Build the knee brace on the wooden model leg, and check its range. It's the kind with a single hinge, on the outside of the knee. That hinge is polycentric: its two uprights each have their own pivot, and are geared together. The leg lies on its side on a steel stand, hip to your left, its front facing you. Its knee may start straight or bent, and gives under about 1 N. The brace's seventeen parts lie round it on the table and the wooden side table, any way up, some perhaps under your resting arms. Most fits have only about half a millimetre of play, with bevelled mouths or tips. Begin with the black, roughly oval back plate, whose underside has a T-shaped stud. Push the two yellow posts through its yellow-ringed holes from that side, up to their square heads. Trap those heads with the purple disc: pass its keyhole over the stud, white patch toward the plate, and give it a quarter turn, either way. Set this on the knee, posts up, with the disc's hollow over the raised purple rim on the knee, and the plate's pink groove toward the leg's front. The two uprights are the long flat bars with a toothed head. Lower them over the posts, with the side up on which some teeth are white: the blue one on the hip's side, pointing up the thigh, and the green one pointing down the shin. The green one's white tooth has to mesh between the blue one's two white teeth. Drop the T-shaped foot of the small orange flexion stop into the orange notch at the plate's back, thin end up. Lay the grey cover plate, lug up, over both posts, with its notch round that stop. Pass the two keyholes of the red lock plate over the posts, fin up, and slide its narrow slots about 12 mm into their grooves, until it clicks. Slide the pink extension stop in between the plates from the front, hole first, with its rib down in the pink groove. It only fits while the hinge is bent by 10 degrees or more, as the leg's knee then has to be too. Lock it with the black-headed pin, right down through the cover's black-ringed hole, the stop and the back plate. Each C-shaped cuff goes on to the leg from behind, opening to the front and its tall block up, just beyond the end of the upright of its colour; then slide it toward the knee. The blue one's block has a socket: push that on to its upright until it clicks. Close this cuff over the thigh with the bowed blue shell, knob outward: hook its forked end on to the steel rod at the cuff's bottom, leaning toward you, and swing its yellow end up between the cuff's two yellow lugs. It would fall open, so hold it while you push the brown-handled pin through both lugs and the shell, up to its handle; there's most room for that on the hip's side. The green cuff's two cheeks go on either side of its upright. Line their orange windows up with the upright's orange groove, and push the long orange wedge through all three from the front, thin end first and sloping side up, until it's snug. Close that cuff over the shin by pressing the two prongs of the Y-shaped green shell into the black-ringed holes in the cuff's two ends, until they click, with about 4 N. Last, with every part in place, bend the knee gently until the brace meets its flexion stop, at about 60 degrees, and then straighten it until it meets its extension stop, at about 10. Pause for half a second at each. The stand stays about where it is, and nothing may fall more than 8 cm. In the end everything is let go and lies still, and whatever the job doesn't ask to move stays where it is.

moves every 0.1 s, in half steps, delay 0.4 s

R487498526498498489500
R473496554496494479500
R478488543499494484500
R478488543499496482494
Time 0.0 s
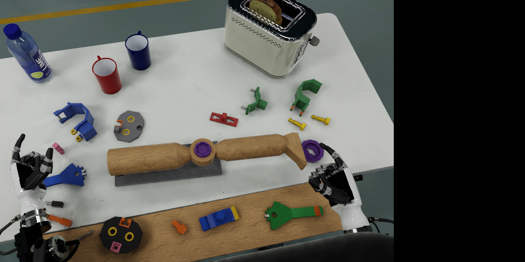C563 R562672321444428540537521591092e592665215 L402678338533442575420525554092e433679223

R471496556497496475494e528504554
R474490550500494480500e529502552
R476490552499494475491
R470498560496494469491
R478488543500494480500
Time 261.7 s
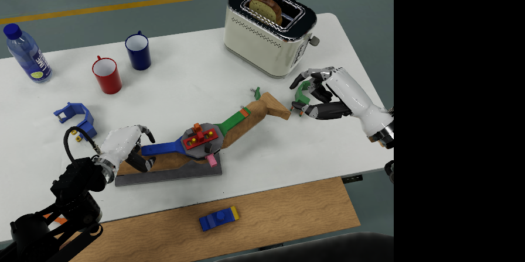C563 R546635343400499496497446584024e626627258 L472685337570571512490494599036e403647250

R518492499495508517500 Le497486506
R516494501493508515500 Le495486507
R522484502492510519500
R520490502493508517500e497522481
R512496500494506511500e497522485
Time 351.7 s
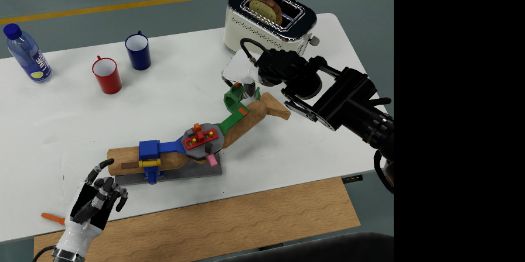C563 R524682377481596482430500572037e579616302 L454645309551431551477546586048e399651204

L456468508512486531500
L456468508512486531500
L455470510514486533500
L455472510512486531500
L457474512512486531500
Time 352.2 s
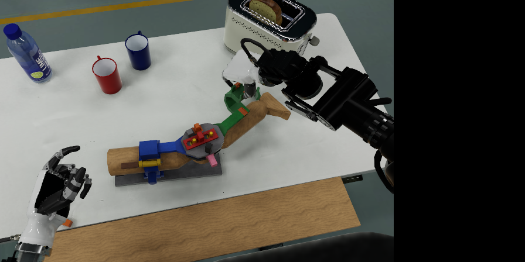C563 R524682377481596481430500572037e579616302 L442636311564441549456525586048e394641203

L459476513514488531500e498492498
L459478515514488531500e500502498
L460484517513486527500
L475492512509492516500
L481494513509494516500
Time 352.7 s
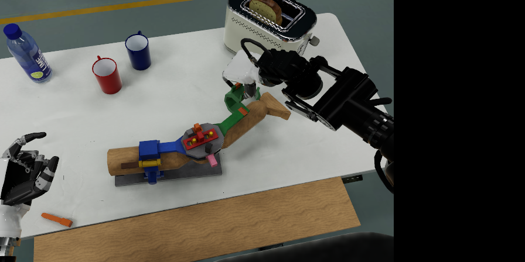C563 R525682377481596481430500572037e579616302 L432628314574456551443498582048e391634204

L481496517508492520500
L481494517509492518500
L488494510506496509500e506524503
L492498509505496507500e508530501
L492502511505496507500
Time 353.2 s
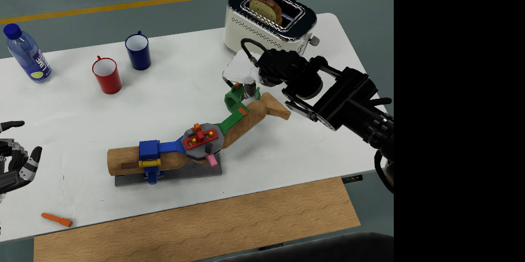C563 R525682377481596481430500572037e579616302 L425626317577466554438479576048e391635204

L491500513505496507500
L493498513505496507500
L494500511504496509500
L494500511504496509500
L495500507503498505500e507524503
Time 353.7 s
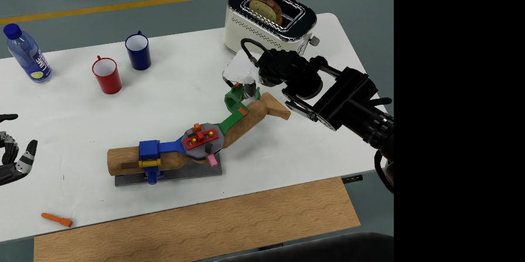C563 R525682377481596481430500572037e579616302 L423626320579471555438471573048e392638206

L497498504e508522500
hold
hold
hold
R503500496
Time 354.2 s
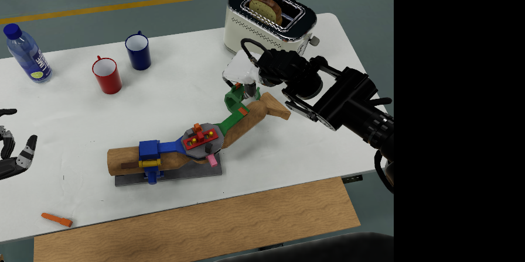C563 R525682377481596481430500572037e580616302 L422626322579475556439464571049e393641208

R505500493
R509498494498502498490
R511498494
R507496493
R509498494498500500490
R509498494
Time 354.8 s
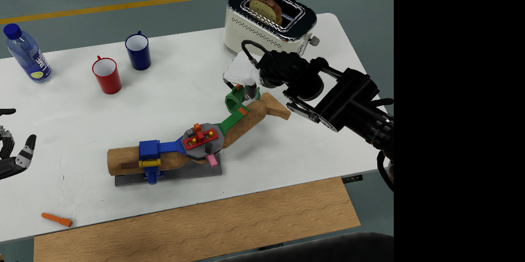C563 R526683375482596480430502572037e581615302 L422626322579474556439464570049e393642208

R509498494
R509496494
R509498494500500498490
R509498494
R505498497
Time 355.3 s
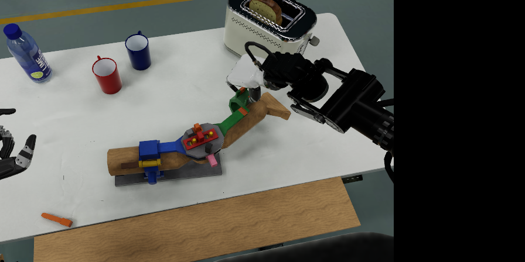C563 R528682373483596479430503571037e583614302 L422626322579474556439464570049e393642208

R507496497
R507498493
R509498494
R509498494
R507498493
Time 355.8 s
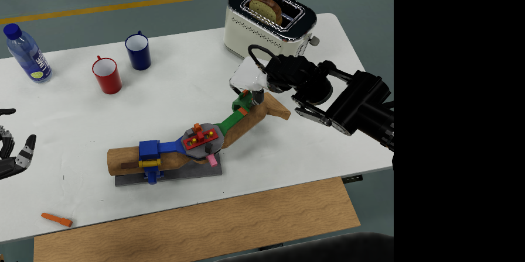C563 R529682371484596479430504571037e586613301 L422626322579474556439464570049e393642208

R507498493
R505498493
R506498491
R503498493
hold
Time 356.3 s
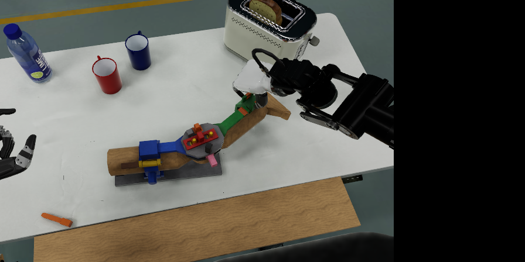C563 R531682369484596479430504571037e589613300 L422626322579474556439464570049e393642208

hold
hold
hold
hold
hold
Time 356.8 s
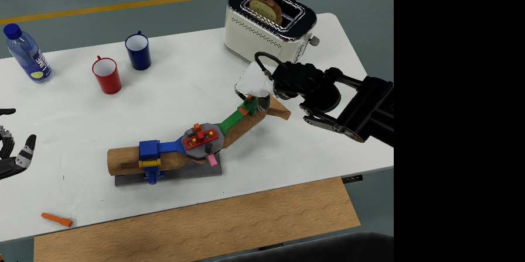C563 R532682368484596479430504571037e591612299 L422626322579474556439464570049e393642208

R496500497
R493500495
R491502492
R491502492
R489500492
R489500492
R489500492
R488500490
R488500490
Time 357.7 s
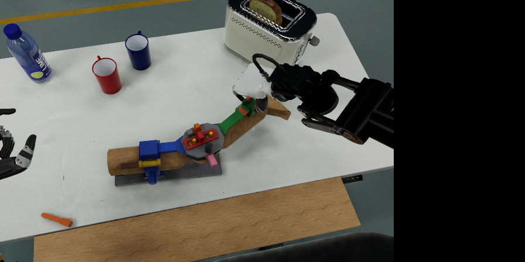C563 R531682366484596479430504572037e591612299 L422626322579474556439464570049e393642208

R491500492
R491500494
R489500492
R488500490
R489500492
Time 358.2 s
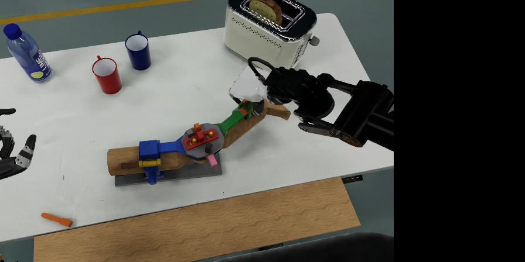C563 R528682364484596479430504572037e591613299 L422626322579474556439464570049e393642208

R491500494
R489500492
R489500492
R489500492
R493500495
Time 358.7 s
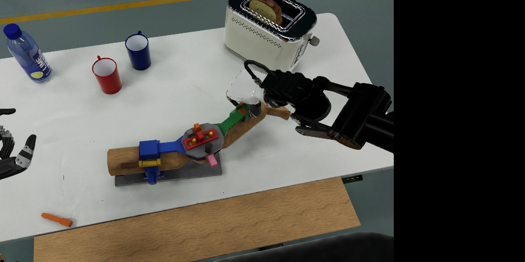C563 R527682362484596479430504572037e591613299 L422626322579474556439464570049e393642208

R494500497
hold
hold
hold
R501500496500506500490
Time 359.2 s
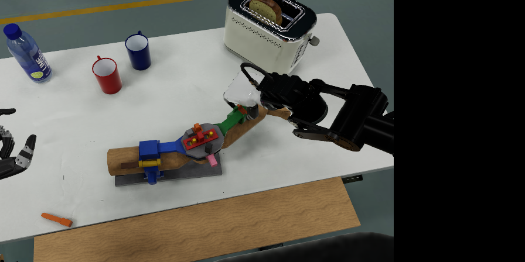C563 R525682361484596479430504572037e590613299 L422626322579474556439464570049e393642208

R505500493500510500490
R505502493498506500490
R505502497
hold
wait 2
R502500500500500500520
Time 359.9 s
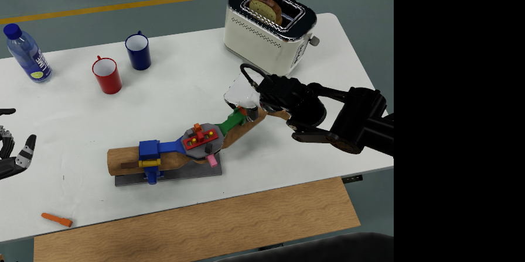C563 R525682360483596479433504575037e591613299 L422626322579474556439464570049e393642208

R502500500500500500520
R500500500500500500514
R500500500500500500505
hold
hold
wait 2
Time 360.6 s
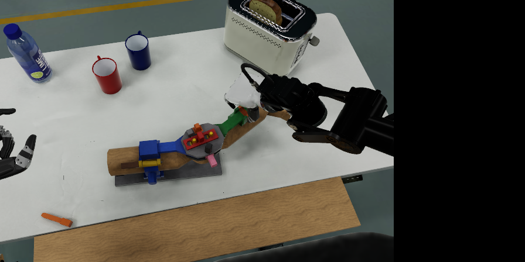C563 R526682360483596479434504575047e591613299 L422626322579474556439464570049e393642208

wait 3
R506472503501504504500
R509442508502506509500
R518450512507514516500
R523472506510520524500
R531496498507522526491
R533504498506522523491
R531508498506522523487
R529510499507524526490
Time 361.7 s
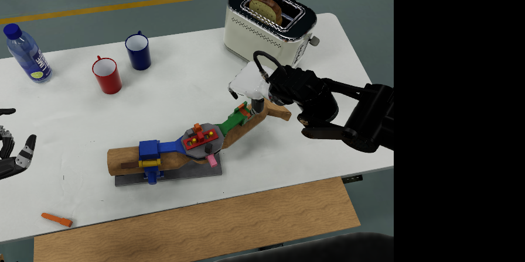C563 R527673361469594486441493580048e597612296 L422626322579474556439464570049e393642208

R529514497507524526489
R527518495505522525492
R527520495505522525488
R527522497505522525491
R525526497505522525491
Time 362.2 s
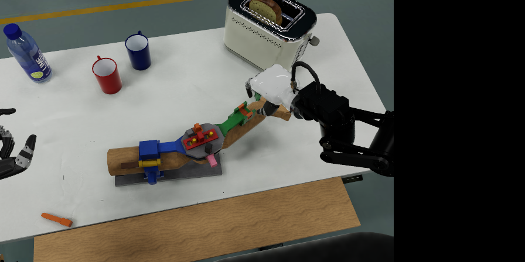C563 R533673361446584502462473589029e607617289 L422626322579474556439464570049e393642208

R525528497505522525494e513546474
R523532494505522525500e509550473
R525544488503522525500
R522542492505520525500
R523540496505522525500
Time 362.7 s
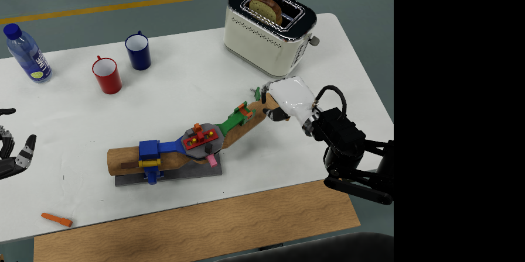C563 R539675362429567521489460591007e611625284 L422626322579474556439464570049e393642208

R517552497504520523500
R509558498505516519500e480582466
R503550496501512515500e479578461
R494562487493506507500
R489538496
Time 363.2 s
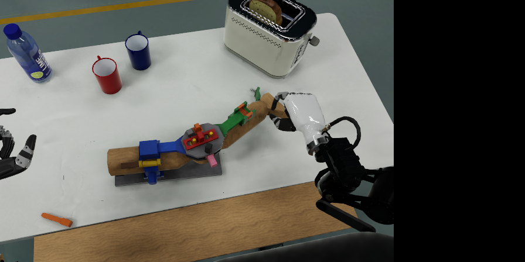C563 R545684362421547540517454587007e611638278 L422626322579474556439464570049e393642208

R487522504
R491518502e484536479
R491514502e483540470
R492532490
R493522495
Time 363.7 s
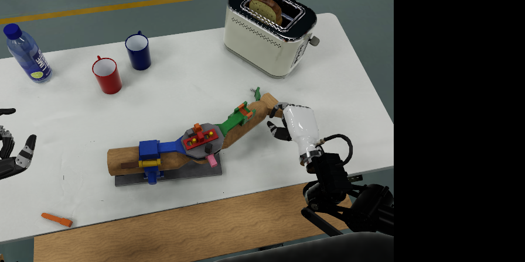C563 R544694362421542544524455586007e607650273 L422626322579474556439464570049e393642208

R494512501
R494512501e482528478
R494508501e483532472
R494520489
R497508495
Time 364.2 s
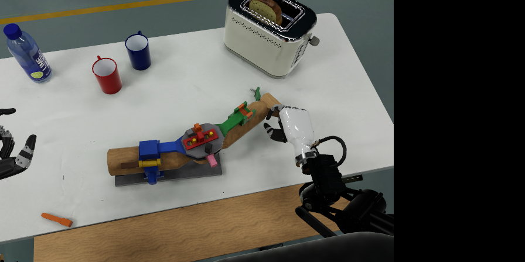C563 R543697363421542544524455586007e603656270 L422626322579474556439464570049e393642208

hold
hold
R491502515502494500500
R482500531502488500500
R476496540500488500500
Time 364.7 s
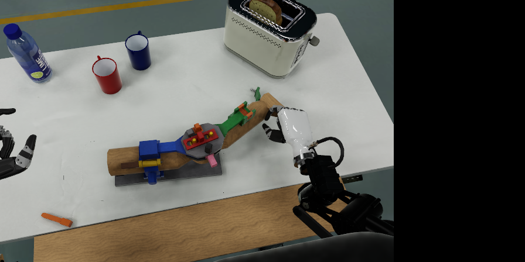C563 R543698363421542544524455586007e601659268 L422626322579474556439464570049e393642208

R474494542500488500500e469506525
R470494539502488500500e465506524
R465502532500486500500
R478498520500492500500
R480496519500494500500
R478500520500492502500
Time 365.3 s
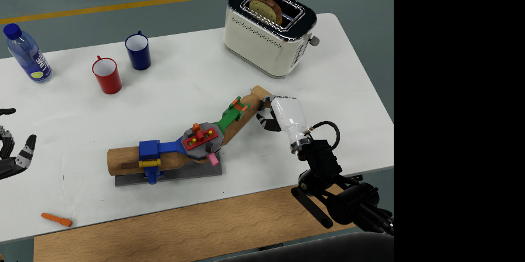C563 R537698372416542535514455588007e596659273 L422626322579474556439464570049e393642208

R478496520500492502500
R483496513
R486496512502496500500
R486498510502494500500
R488498510
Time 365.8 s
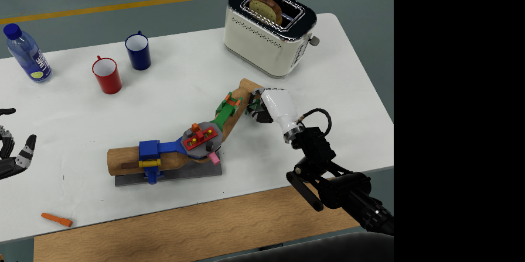C563 R532698377414542528508455589007e590658278 L422626322579474556439464570049e393642208

R488498508500496500500
R486498508
R488496508500496500500
R489496506
R495498503
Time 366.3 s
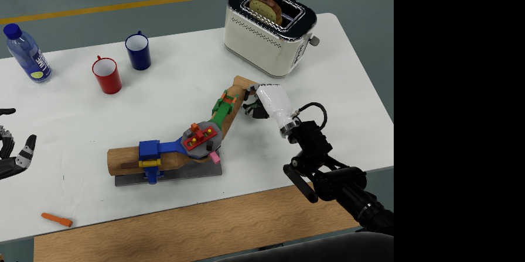C563 R530698379413542525504455589007e587658281 L422626322579474556439464570049e393642208

hold
hold
hold
R496500501
R493500503500498500500
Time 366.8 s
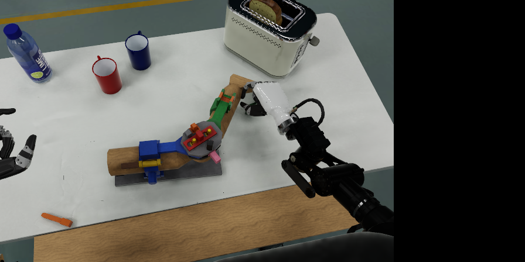C563 R528698380412542524503455589007e585657282 L422626322579474556439464570049e393642208

R491498502500496500500
R491498504
R493498503
R496500501
hold
hold
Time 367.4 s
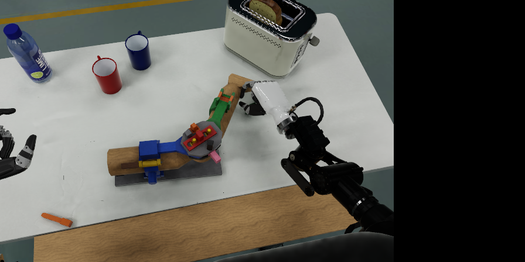C563 R527698381412542523502455589007e585657283 L422626322579474556439464570049e393642208

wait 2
R511472496 L509508504499502508500
R522444492 L517518507497506518500
R531446496502500500500 L517516507497506518500
R537452489500500508500 L515518507497506518500
R537448478501502516500 L517524505496508520500
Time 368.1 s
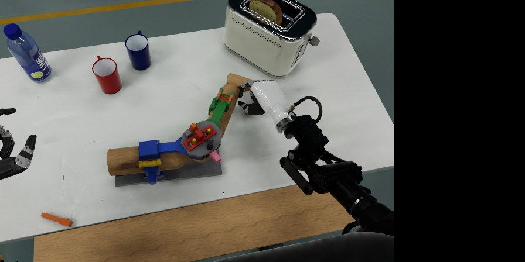C563 R526696380412541522501455589007e586656282 L423627322580476555440463571049e393641208

R538446473501502516500 L515526505496508522500e499500506
R528472481500502510500 L509514504497506514500e501504504
R528472481500502510500 L506516503498504512494
R530454473501500518500 L510526502497506518494
R535446468502500521500 L512532502494508519500
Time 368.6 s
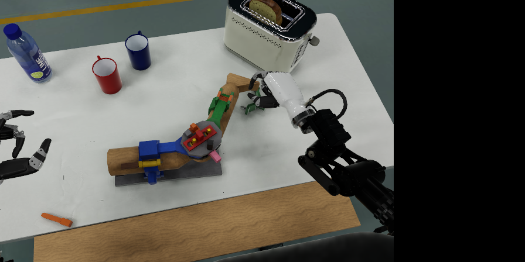C563 R532682377408533522505454589007e596654279 L427633324586491551451457576049e392640210

R524474478500502512500 L508518501497506514500
R524472478500502512500 L506520499497506514500
R528454473501500518500 L506532499494508519500
R533448468502500521500 L506538499494508521500
R523474478500500512500 L504522499498504512500
